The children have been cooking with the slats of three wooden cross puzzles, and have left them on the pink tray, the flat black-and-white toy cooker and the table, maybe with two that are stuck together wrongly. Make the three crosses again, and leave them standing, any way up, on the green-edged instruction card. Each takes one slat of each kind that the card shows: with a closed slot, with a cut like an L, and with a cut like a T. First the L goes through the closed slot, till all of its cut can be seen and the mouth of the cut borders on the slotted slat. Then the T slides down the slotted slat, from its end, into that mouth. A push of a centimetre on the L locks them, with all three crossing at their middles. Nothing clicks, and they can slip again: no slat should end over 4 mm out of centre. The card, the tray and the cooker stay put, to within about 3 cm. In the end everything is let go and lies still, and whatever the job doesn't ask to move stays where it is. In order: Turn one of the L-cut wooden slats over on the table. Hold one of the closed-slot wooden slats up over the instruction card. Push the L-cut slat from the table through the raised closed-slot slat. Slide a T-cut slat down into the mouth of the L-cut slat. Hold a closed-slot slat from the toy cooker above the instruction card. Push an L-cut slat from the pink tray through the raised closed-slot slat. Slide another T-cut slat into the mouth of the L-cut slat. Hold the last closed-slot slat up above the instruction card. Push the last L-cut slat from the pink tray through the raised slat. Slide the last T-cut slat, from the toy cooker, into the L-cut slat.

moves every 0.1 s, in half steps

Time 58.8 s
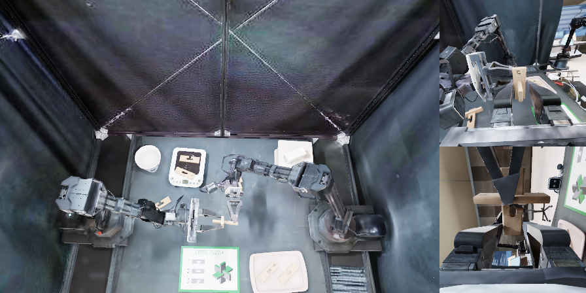C565 R509761293491503400498400497028 L499760295600494492492503400028

L503502497
L503502497
L503502497
L501504496
L501504496
L501502496
L501502496
L501502496
L501502496
L501500496
L499502496
L499502496
L501500496
L501502496
hold
L499502496
L499502496
L499502496
L499502496
L499502496
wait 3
L500502500500500500514
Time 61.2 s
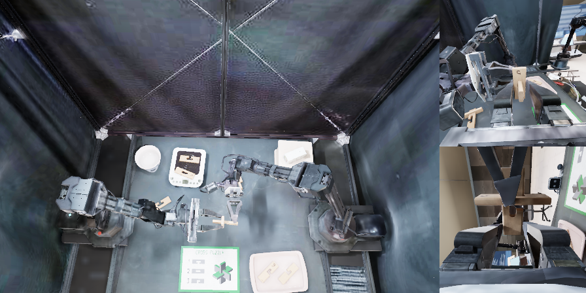C565 R509761293491503400498400497028 L500759295599494492492503400028

L500502498500500500512
L500502498500500500510
hold
hold
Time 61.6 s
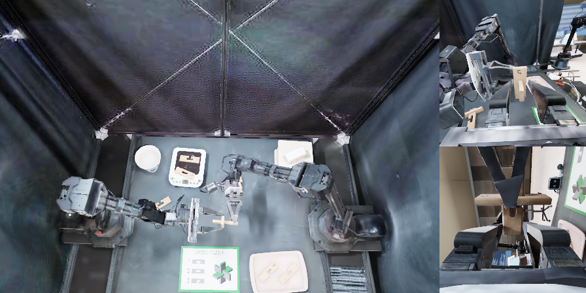C565 R509761293491503400498400497028 L500760295600494493493503400039

hold
L469498499500502498505
L440500502500502498505
L423500505
L439500506516500504506
